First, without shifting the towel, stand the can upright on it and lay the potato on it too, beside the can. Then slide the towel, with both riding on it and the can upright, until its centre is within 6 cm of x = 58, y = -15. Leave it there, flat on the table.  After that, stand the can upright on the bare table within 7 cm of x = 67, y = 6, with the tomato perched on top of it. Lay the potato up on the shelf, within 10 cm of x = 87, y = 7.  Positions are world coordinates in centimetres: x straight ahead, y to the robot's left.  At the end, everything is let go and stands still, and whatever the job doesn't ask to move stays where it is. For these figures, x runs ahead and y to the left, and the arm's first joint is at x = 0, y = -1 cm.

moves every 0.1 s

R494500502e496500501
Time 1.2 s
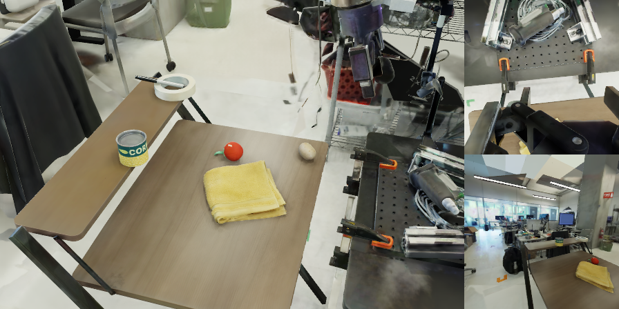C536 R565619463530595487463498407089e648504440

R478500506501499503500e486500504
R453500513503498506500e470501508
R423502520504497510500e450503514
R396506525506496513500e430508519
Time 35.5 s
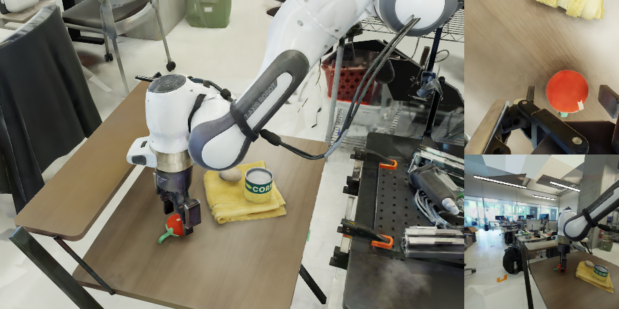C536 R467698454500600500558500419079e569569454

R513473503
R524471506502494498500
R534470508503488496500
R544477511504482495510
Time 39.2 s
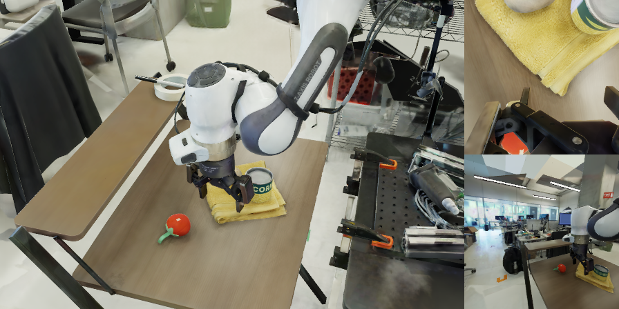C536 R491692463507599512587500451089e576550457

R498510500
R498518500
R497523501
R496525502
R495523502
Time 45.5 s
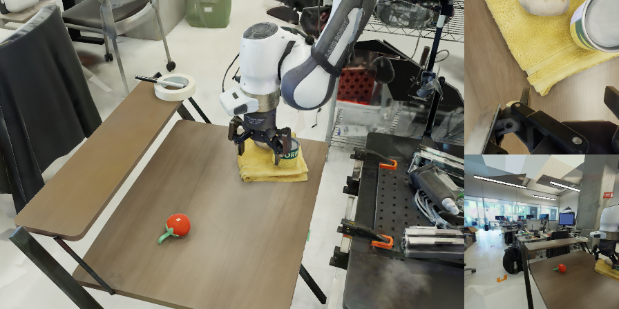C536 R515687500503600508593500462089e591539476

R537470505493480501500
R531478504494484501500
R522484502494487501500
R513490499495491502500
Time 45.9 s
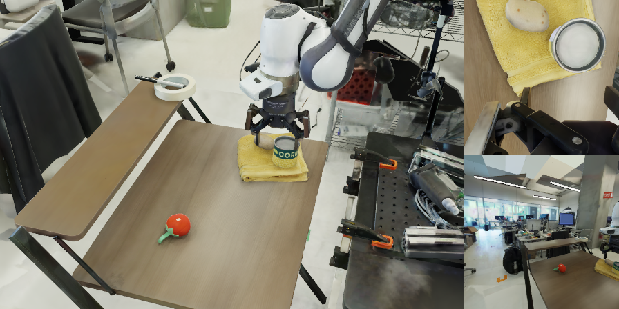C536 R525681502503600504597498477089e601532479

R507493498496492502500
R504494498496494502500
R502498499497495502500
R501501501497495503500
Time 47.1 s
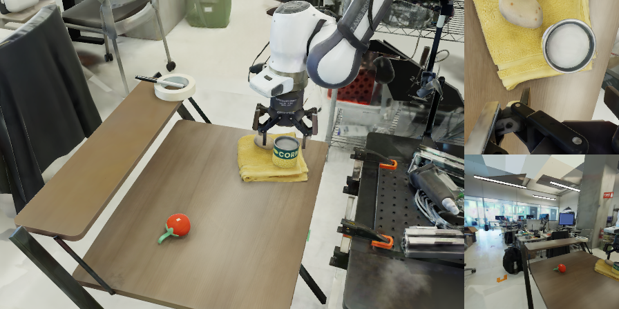C536 R528680501501600500599499485089e604530481

R496500502
R497501502
R497501502
R498501501
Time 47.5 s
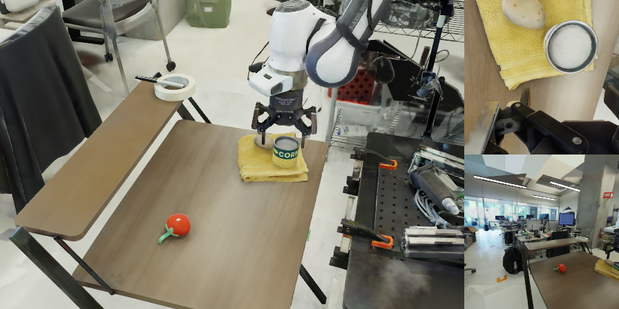C536 R527680502500600500599500485089e604530481

R499502500
R499502500
R500502499
R500502500
R500502500
R500502500
hold
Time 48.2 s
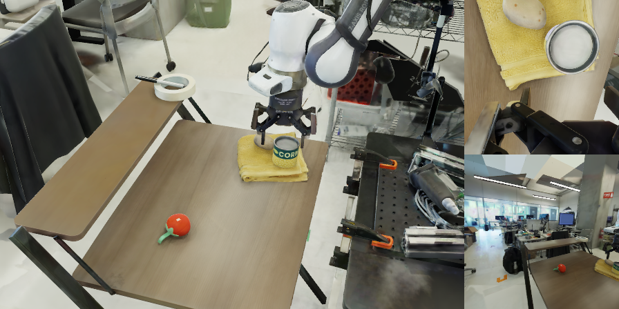C536 R527680502500600499599500485089e603531481

hold
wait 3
R500505505
R500511509
R502517514
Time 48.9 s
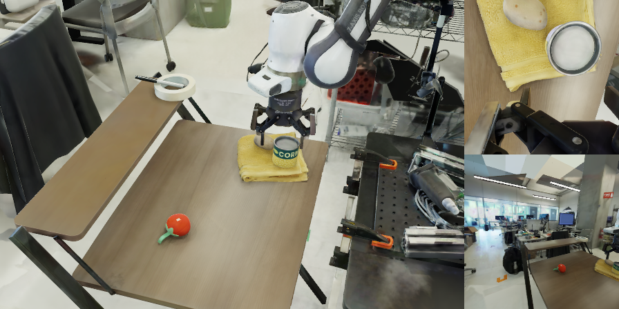C536 R527681503500600499599499485089e603532482

R505520517
R505520519
R504518519
R503516518
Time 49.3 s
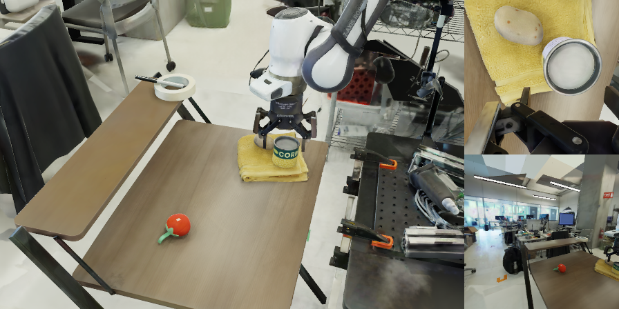C536 R529687507502600498599498484089e602535485

R503515518
R504515518
R504515518502499502500
R504513517502499502500
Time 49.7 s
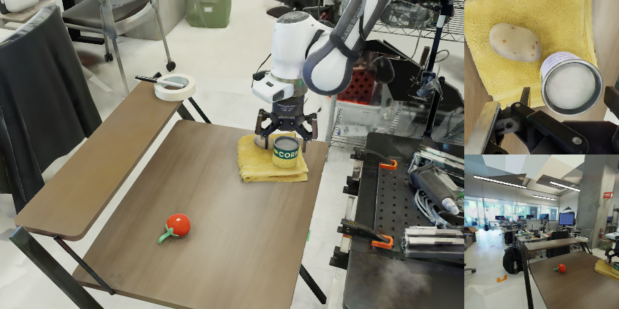C536 R530690511501600498599498483089e601538487

R504512515
R502508511
R500505507502498501500
R499502505502498501500
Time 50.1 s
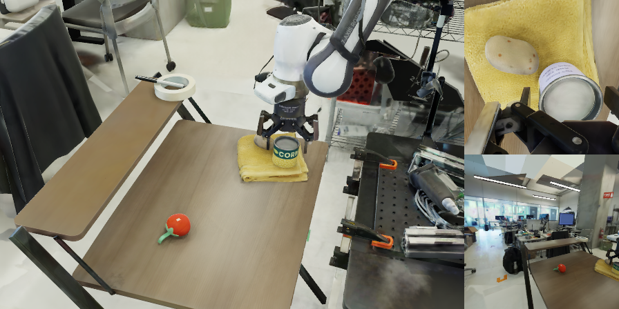C536 R531693514501600498599499483089e601540489

R499501504502498501500
R499501503502498501460
R499501503502498501460
R500501502502499500460
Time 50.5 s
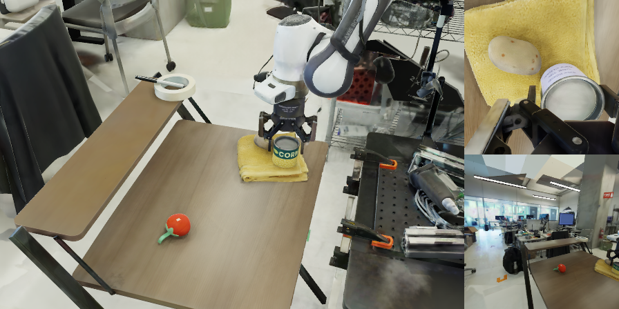C536 R531693514500600499599499485072e601540489

R501501502501500500460
R500501501501501500460
R500501500501501500460
R499492498500501500460
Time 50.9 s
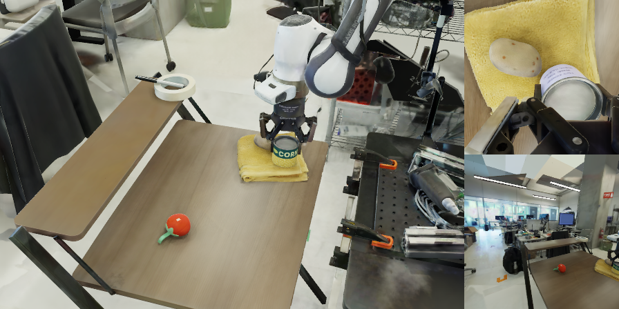C536 R531693515500600500599500486065e601540489

R498483497500501500460
R489476490
R481470483
R474471476
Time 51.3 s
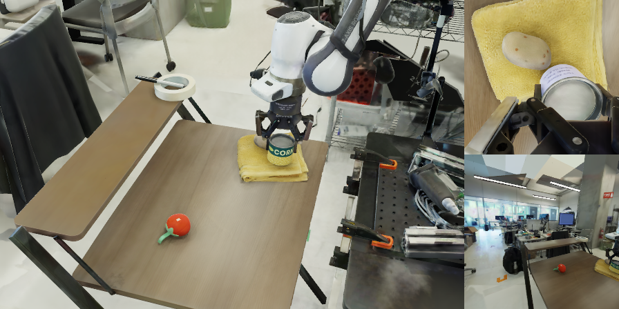C536 R527690513498600500599502486065e601539488

R471475471
R470481469499502497490
R470486468499502496490
R470489469499502496490
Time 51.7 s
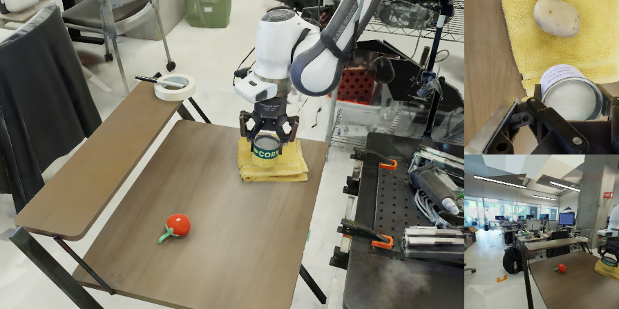C536 R517686505497600501599503487065e598538484

R469492470499502496490
R467495470498502497490
R466498471498502497490
R466499471497502497490
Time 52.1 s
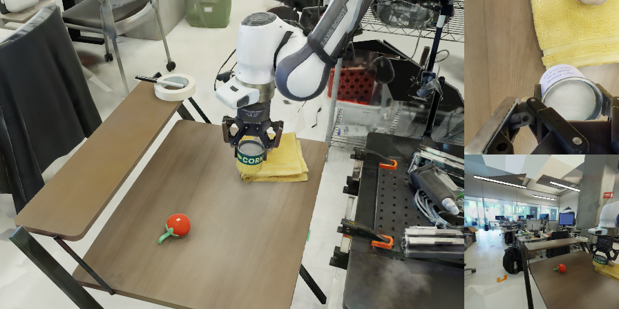C536 R507684496498600502599502487065e593540479

R466500471497502497490
R465500470497503497490
R465500470497503497490
R464502470497503497490
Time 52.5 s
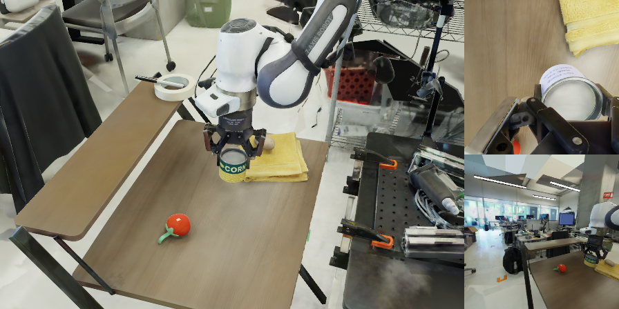C536 R496684488498600502599503487065e587544476

R464504470497502497490
R468511473497502497490
R473515477497502497490
R479517481497503497490
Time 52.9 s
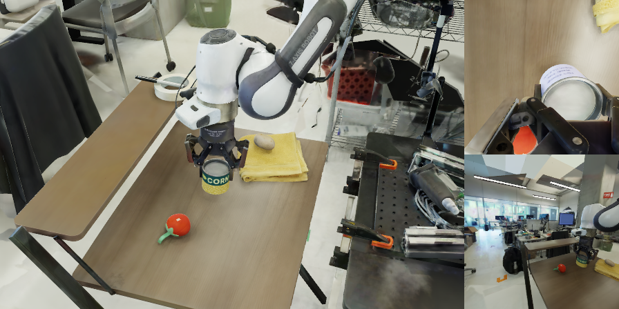C536 R487687481498600501599503487065e582550473

R486517488498503497490
R491516493498502497490
R495513496499502497490
R497510498499502497490
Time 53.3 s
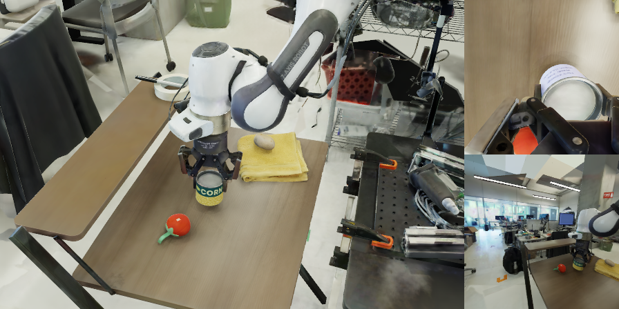C536 R484693478498600500599502486065e579556473

R497507498499502497490
R498506498499502497490
R498506498499502497490
R499507498500502497490
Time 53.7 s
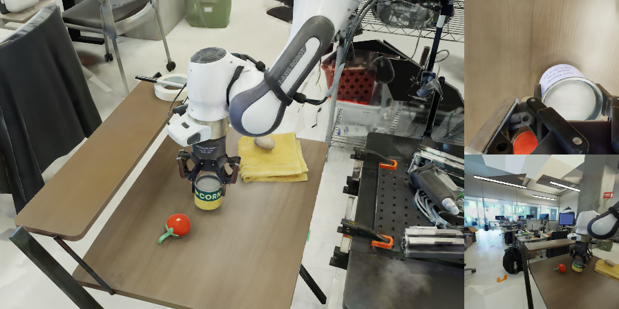C536 R483695478498600500599502486065e578558473

R500504498500502497490
R500502498500501497490
hold
R500497499
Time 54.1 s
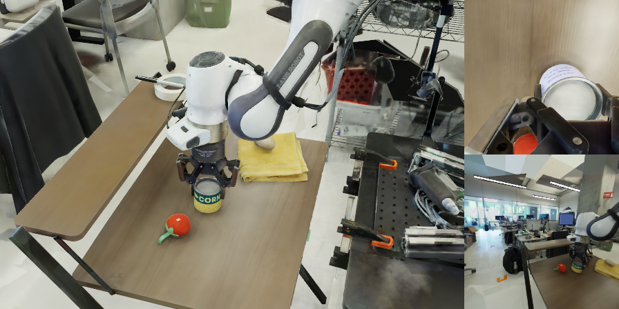C536 R483697477498600500599502486065e577560472

R501497500
R502497500
R502497500
R501498499
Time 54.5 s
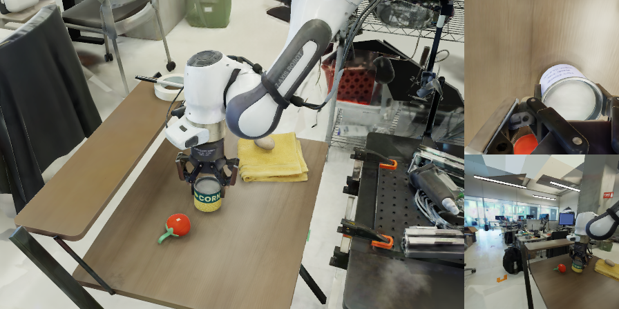C536 R483697478500600501599500486065e577560472

R501499498
R501499498
hold
hold
